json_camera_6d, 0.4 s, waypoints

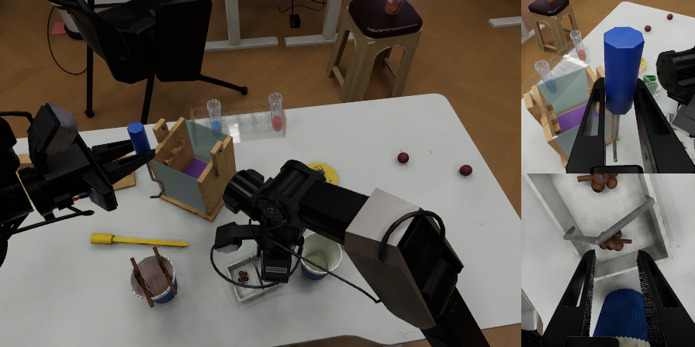R 19 174 659, -10 62 78, 3 -78 63, 32. L -166 -34 491, 77 -40 49, 62 66 -43, 20. Camera 688, 0 -55 -84
{"right": {"position": [0.019, 0.174, 0.659], "rotation": [-0.994, -0.088, -0.059, 0.032, -0.779, 0.626], "gripper": 0.032}, "left": {"position": [-0.166, -0.034, 0.491], "rotation": [0.153, -0.633, -0.759, 0.618, 0.661, -0.427], "gripper": 0.020}}

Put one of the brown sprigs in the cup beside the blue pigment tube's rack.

{"right": {"position": [0.015, 0.187, 0.677], "rotation": [-0.995, -0.072, -0.067, 0.014, -0.782, 0.623], "gripper": 0.027}, "left": {"position": [-0.166, -0.034, 0.491], "rotation": [0.153, -0.634, -0.758, 0.619, 0.659, -0.427], "gripper": 0.000}}
